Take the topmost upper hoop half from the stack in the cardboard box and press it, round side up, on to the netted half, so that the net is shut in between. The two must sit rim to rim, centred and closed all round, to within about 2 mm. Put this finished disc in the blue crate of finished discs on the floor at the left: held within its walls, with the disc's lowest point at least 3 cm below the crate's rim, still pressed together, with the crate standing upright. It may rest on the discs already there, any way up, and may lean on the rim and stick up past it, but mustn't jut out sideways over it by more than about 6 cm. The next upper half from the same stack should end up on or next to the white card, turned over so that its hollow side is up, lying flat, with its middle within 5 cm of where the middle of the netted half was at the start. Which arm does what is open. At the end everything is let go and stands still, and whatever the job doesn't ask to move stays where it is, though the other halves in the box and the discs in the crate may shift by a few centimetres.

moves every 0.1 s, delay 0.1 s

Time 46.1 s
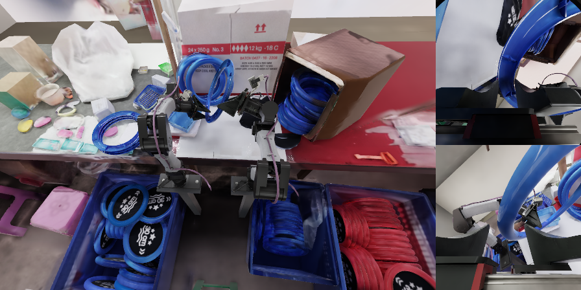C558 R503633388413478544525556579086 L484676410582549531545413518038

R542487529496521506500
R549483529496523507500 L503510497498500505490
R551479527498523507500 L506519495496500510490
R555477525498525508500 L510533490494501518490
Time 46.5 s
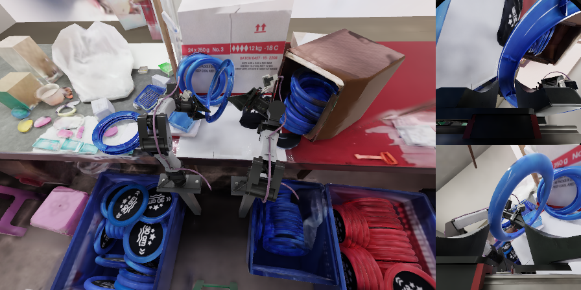C558 R518631397428476565541561568086 L485677410580551531547414518038

R556479522498524508500 L510546488492499526490
R551480517499522507500 L506554487492499531490
R546481513500519506500 L500557486492498534490
R536483509501514505500 L493556487494497536490
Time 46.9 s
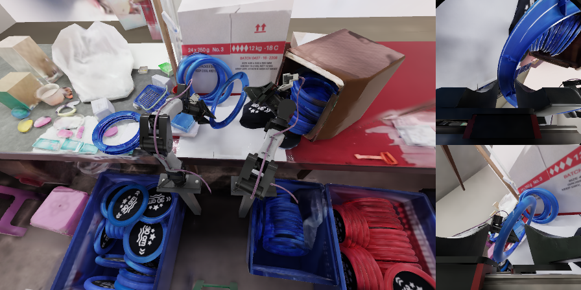C558 R535628402449474582552566553086 L490688405567570525567428519038

R528485506501511504500 L488555487495496537490
R516489504500506503500 L483551487497496538490
R508490502501503501500 L480548487498497538490
R504490501 L476542489500497538490
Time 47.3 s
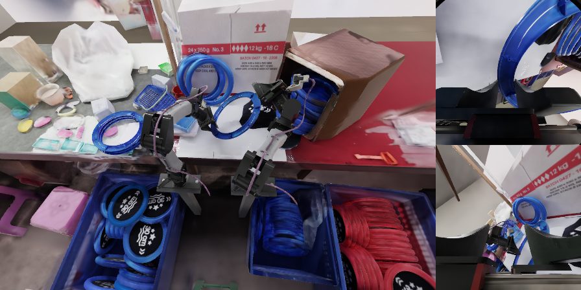C558 R542627404458473587555569548086 L491698401546586523585450517038

R503490500 L474538489502498538490
R502490500 L472532491504498537490
R502490500 L471528492506498536490
R501493500 L472526496505498530490
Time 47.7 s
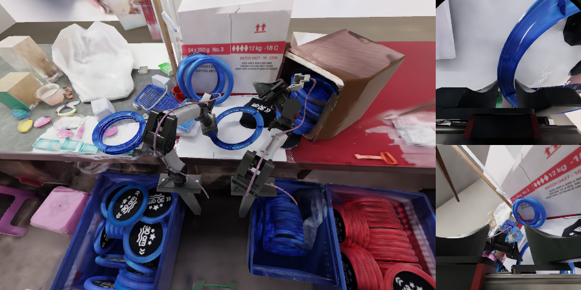C558 R542626404458472587555568548086 L489707397519595524597478512038

R501497501 L474525498504497524490
L477525499502496518490
L483524500502496513490
L486523501502496509490
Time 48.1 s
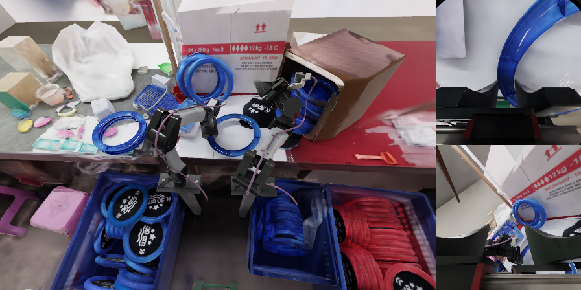C558 R543625404459472587555568548086 L485713396503596528599494510038

L487523499501497508490
L488518498500497508490
L488513497499497507490
L490509499500497507490
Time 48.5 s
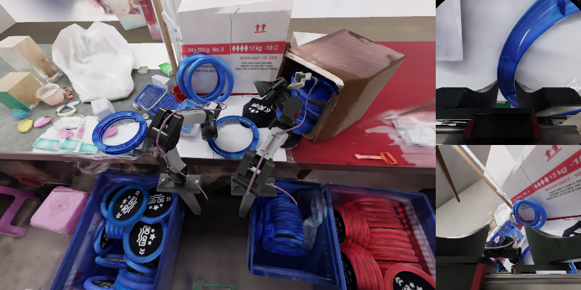C558 R543624404459472587555568548086 L484717396501596529599496511038

L490508499500497506490
L490508499500497506490
L490508499500497506490
L491507499500498506490
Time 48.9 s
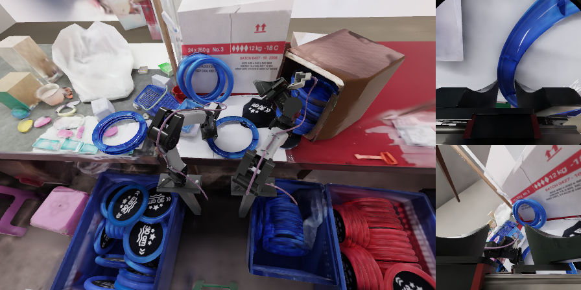C558 R543624404459472587555568548086 L483718395498596528599498512038

L494504500501498504490
L496502500
L498502499
L499501499
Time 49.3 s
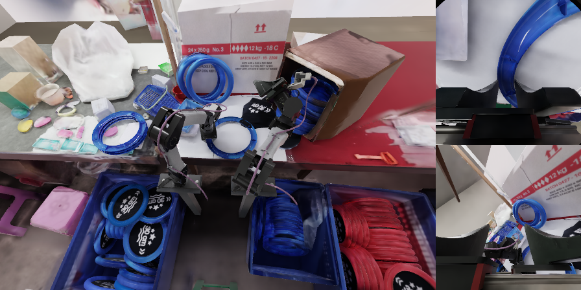C558 R543624404459472587555568548086 L482719396495596529599501513038

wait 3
L499501499499500500525
L499501499499500500525
L499501499499500500522
hold
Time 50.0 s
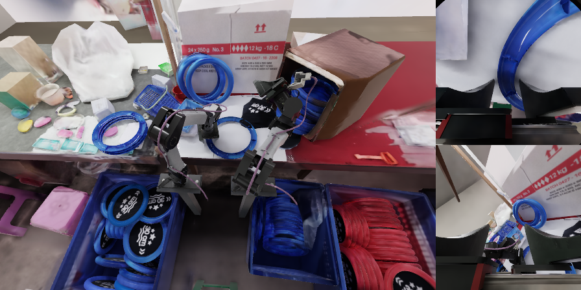C558 R543624404458472587555568549086 L482719395495596529599502514062

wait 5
L501487501
L501476501
L502463503
L506452511506501496500
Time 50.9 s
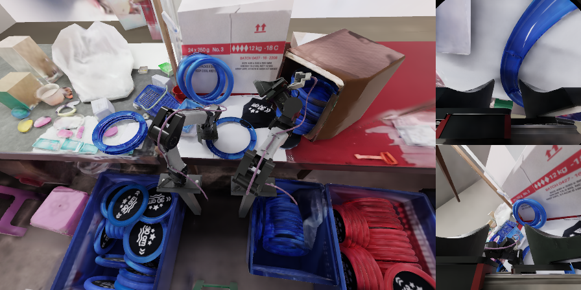C558 R543624404458472586555568549086 L480718392491597523599506513062

L505445511507501495513
L501443509507501496513
L498446507506501496516
L497449507506500496509
